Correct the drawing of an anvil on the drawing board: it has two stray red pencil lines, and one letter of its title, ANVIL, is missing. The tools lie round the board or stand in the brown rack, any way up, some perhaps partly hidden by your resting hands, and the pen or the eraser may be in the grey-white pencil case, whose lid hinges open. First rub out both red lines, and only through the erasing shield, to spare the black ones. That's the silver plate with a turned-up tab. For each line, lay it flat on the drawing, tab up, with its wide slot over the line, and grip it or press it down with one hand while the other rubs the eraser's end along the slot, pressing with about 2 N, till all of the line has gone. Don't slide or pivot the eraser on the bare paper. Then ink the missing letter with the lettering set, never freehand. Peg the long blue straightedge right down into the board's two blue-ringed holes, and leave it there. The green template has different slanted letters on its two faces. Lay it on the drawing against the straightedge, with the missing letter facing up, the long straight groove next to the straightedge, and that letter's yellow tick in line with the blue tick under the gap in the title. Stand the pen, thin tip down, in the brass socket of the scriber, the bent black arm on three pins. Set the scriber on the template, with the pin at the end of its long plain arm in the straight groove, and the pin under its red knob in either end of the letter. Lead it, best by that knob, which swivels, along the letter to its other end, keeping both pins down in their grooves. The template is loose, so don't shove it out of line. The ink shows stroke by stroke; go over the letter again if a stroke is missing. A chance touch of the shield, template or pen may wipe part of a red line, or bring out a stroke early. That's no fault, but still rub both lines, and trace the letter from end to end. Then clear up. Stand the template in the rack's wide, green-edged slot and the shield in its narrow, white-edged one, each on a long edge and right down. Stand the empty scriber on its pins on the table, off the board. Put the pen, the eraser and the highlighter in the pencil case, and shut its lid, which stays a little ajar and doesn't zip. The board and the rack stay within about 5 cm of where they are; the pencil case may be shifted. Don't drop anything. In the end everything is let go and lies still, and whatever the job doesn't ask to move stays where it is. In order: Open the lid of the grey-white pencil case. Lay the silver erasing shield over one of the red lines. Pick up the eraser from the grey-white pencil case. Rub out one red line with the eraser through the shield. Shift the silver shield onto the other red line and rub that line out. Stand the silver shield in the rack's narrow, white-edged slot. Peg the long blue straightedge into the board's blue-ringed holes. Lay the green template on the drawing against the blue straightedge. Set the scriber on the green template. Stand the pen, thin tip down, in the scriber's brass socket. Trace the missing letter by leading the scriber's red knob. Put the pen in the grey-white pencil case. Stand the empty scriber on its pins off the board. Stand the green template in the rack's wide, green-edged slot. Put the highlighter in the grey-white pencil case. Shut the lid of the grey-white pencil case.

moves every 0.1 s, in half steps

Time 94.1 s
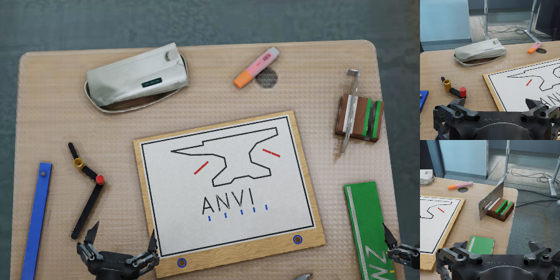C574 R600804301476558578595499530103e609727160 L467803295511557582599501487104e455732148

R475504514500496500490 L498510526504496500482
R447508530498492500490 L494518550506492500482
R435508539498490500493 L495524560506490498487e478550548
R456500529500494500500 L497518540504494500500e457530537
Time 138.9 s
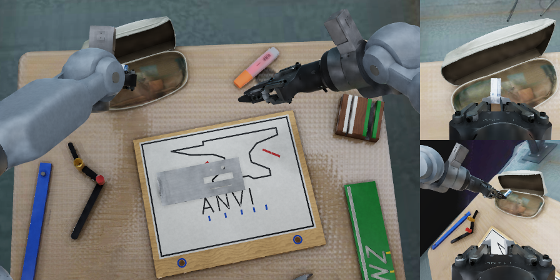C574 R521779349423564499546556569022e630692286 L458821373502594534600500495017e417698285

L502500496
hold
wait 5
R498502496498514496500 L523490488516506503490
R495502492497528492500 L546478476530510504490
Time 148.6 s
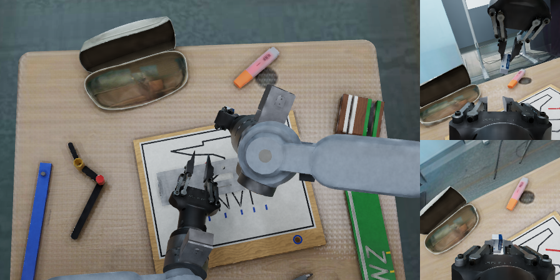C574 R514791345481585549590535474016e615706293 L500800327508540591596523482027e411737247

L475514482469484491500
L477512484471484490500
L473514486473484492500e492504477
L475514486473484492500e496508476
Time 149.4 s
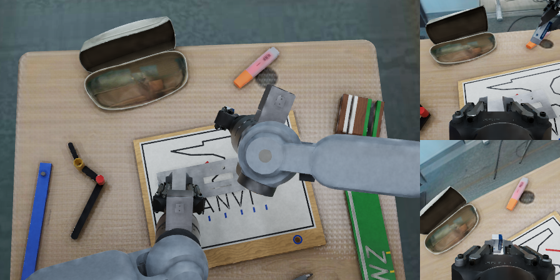C574 R514791345481585549590535474016e615706293 L490809319495577564600507500027e409737243

L473512490472484494500e501504492
L473514490473482492500e501504492
L475516488473484492495
L477514492478488496495
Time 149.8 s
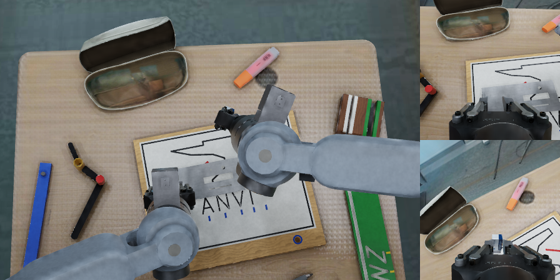C574 R514791345481585549590535474016e615706293 L486812316494588548600502509026e408737243

L476510498484488497500
L486508499490492497500
L486506501492494499500
L486508495488494499500
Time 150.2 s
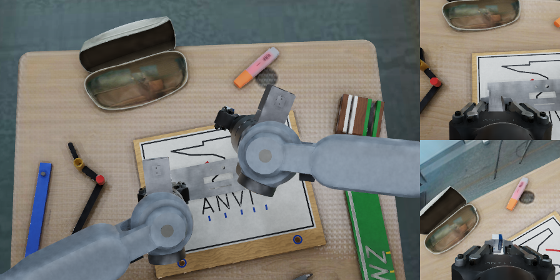C574 R514791345481585549590535474016e615706293 L483814314493592538599501515023e408736244

L484508497488494499500
L486506499490492497500e493484517
L486508497488492497500e492482519
L488504501494496500500
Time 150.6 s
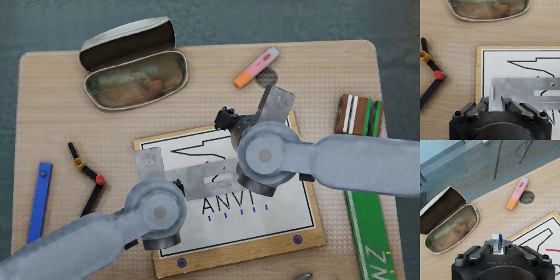C574 R514791345481585549590535474016e615706293 L481815313494595530598500519023e407734246

L492502503
L494502502
L496502502
hold
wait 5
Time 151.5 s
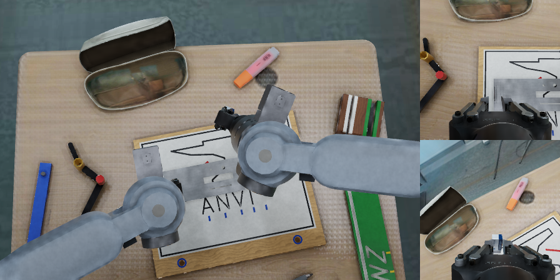C574 R514791345481585549590535474016e615706293 L480815314494595530598501520023e407734246

L498520504
L497536508498498500500
L498540502
L500532502
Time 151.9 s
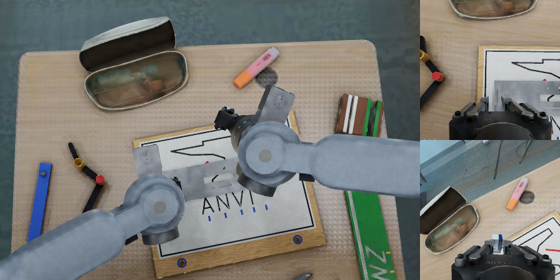C574 R514791345481585549590535474016e615706293 L479820315493595530598500520023e408735246

L498526500
L500522500
L502518500500498500500e501496512
L502514498e501492514
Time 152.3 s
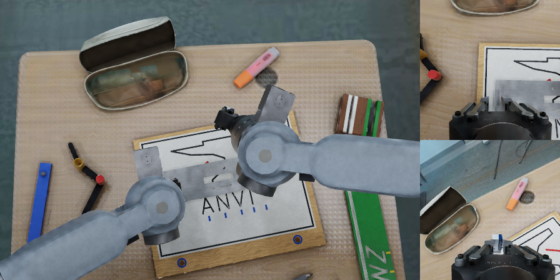C574 R514791345481585549590535474016e615706293 L479825316493595530598500521023e409735247

L500510502
L498512502
L500516502
L502512500
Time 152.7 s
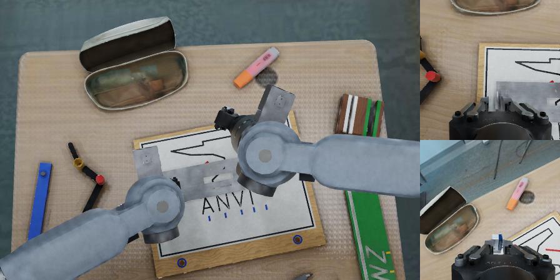C574 R514791345481585549590535474016e615706293 L478827317493595530598501522023e409734248

L502506496498500500478
L502504496498500500478
L504502498500500500487
hold
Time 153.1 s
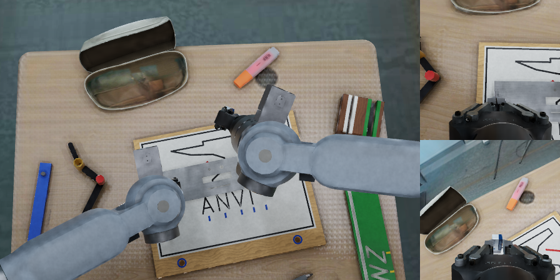C574 R514791345481585549590535474016e615706293 L479827317493595529598501522003e409735248

L502502496
L502502496
L502502496
L502502496
L502502496
L502502496
L502502496
L502502496
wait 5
L500480498
L500460498
L497446508
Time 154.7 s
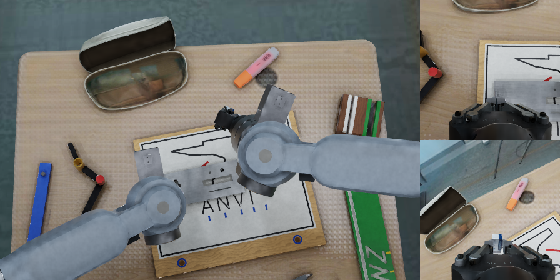C574 R514791345481585549590535474016e615706293 L479824315493596528598501522003e409734248

L497440516
L499462512
L499482512
L497494508
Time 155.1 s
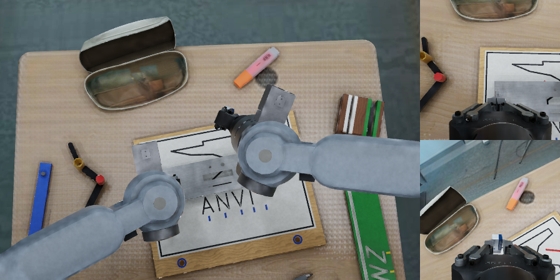C574 R514791345481585549590535474016e615706293 L479818316493595529598501522003e408733249

L498494506
L498494506
L497494508
L497494508
L497494508
L495494508
L495494508
L498494506
L498494506
L498494506
L498496506
L498496506
L498496504
L498496504
L498496504
L500496504
L500498504
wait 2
R493510489510488499490 L499502492500486500498
R485518481522476496490 L495508484500470500498
R485530465525472494490 L502512476500464498498
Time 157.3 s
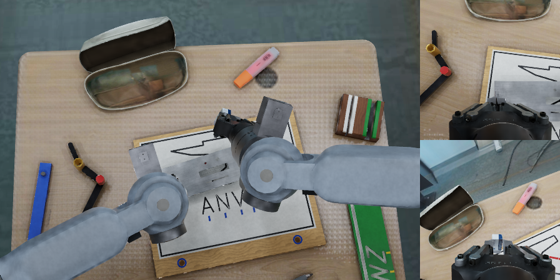C574 R512792344477579556593535489016e615707292 L478818314489595528594501535003e409734248

R483528465525472494490 L500512476500464498498
R485528467525472494490 L498512476500464500498e516512505
R485528467525472494490 L498514474500462500498e515508511
R487530467523472494490e503524486 L500516478500466500498
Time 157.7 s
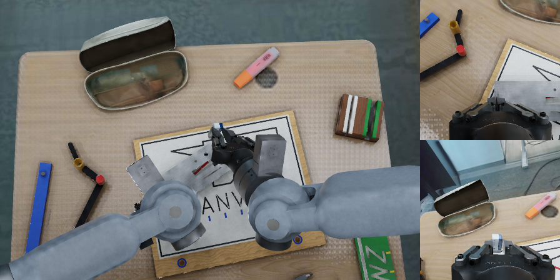C574 R509797339467568565594531515016e615709291 L477821309482595525580500560003e412738248

R484528469523472494490e503526486 L500520480500468500498
R486530469525474494490 L499528486500480500498
R488530471525474494490 L498532494500492500498
R486532469525474494490 L498522496e499490516
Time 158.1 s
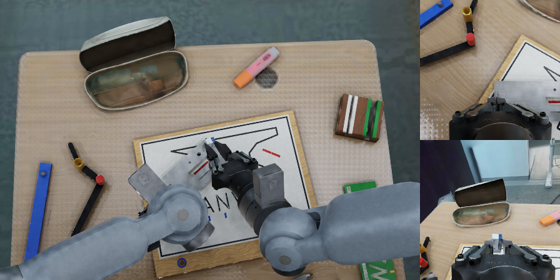C574 R505801333456556570589522539016e615713289 L478826307480595522572499569003e414739248

R486528473525474494490 L498508498e494480526
R486532471525472494490 L496498506
R486530475525472494490e497526488 L496500504
R488534475525474494490e499530484
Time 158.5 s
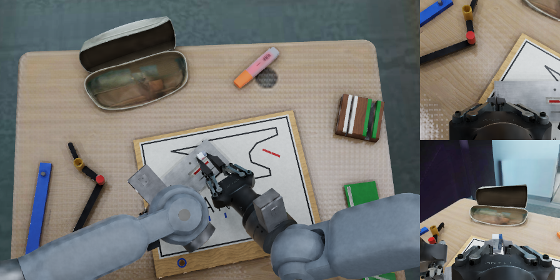C574 R502805328444546569581511558016e614716289 L478826307479595522572499569003e414737251

R490534477525476494490 Le494480524
R495538484516484495490 Le494474530
R497536490508490497490 L494498506
R498528494504494498490e501524482 L496500502
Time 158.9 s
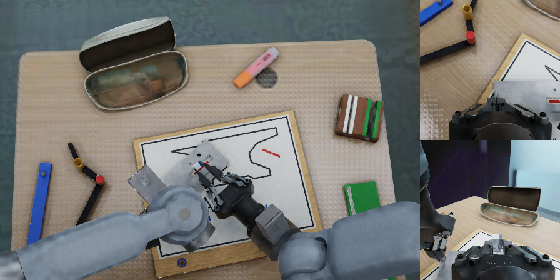C574 R500812325436539566572501569016e612720287 L478826307479595522572499569003e413734255

R498524498e506526478
R504522500 Le496480522
R504518502 Le496476528
R500516502 L498498506
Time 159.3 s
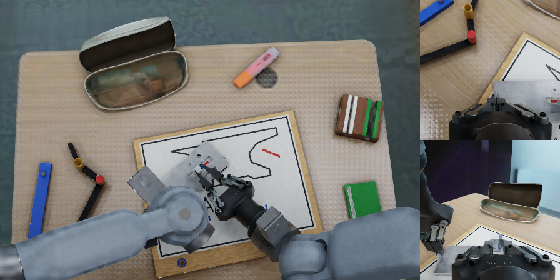C574 R501815325436539566572500569016e613724284 L477826307479595522572499569003e412731258

R496516500
R498516500e503520482
R498510500e508518481 Le499484518
R504508500 Le499484518
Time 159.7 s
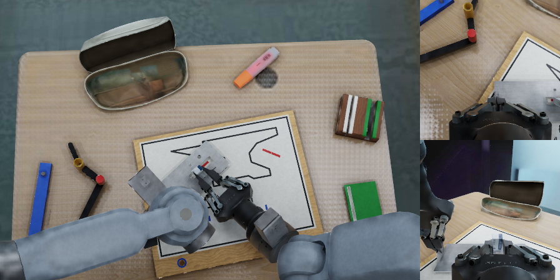C574 R500818324436539566572500569016e613727282 L478826307480595522572500569003e412730259

L498498506
hold
hold
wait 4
L500504500498502500498
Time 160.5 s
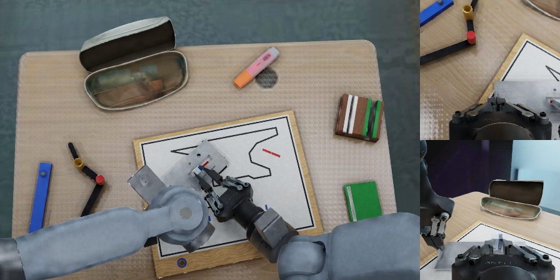C574 R500818324436539566572500569016e613727282 L477826307479595522572500569003e412729260

L500510498
L500506500
L500504498e503496508
hold
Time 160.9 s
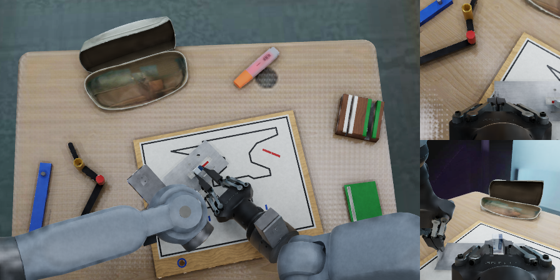C574 R500818324436539566572500569016e613727282 L477827307479595522573500569003e412729261

hold
hold
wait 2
R498510504516500499490
R494522506530500498490
